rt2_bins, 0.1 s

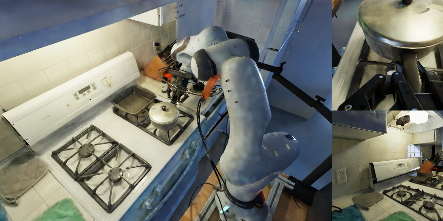R 487 -218 99, -15 79 -60, 98 19 -1, 26. Camera 31 409 780, 46 -57 -68, -78 -63 0

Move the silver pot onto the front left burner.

0 128 128 128 128 128 128 255
